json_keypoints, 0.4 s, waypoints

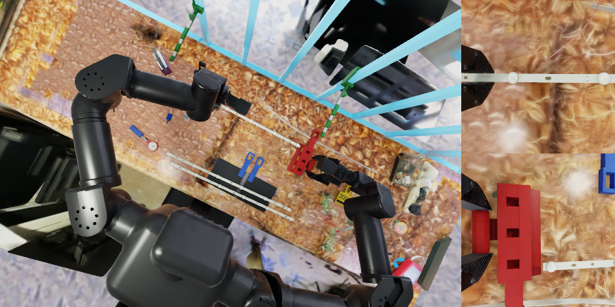R 419 -310 15, -3 35 -94, 100 8 0, 56. L 434 175 34, 0 1 -100, -100 -7 -1, 11. Camera 295 32 996, -1 -1 -100, 52 -86 0
{"right": {"points": [422.4, -352.3, 127.4, 380.7, -313.7, 15.1, 456.5, -307.3, 14.9]}, "left": {"points": [433.7, 173.2, 153.5, 418.8, 173.5, 33.5, 449.6, 175.6, 33.6]}}

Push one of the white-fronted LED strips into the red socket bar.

{"right": {"points": [425.9, -349.6, 128.4, 405.3, -309.0, 16.0, 439.6, -306.4, 15.9]}, "left": {"points": [433.7, 173.0, 153.5, 424.3, 173.7, 33.5, 444.2, 175.1, 33.6]}}
